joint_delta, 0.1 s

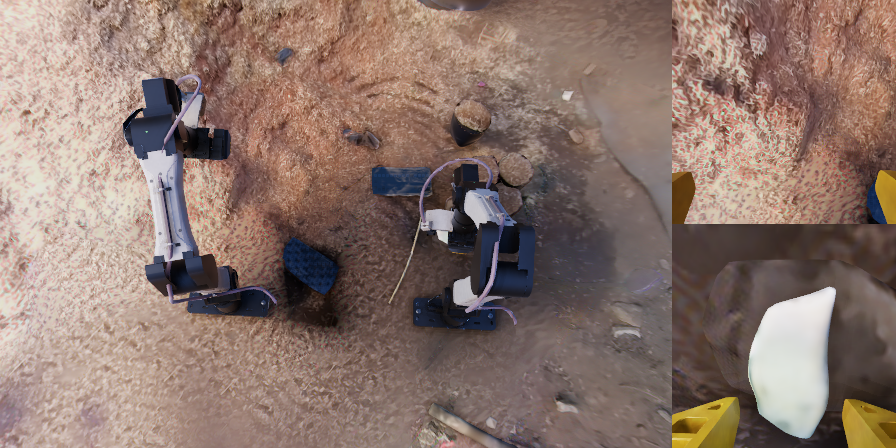R joints 0 83 40 -48 7 -85, 203 -298 27, -2 -12 -99, 100 -9 -1, 52. L joints 13 77 99 -85 7 13, 274 325 308, 46 -2 -89, -1 -100 1, 94. Camera -260 -5 1227, 37 2 -93, 6 -100 0

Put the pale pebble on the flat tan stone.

R497420505477500508500
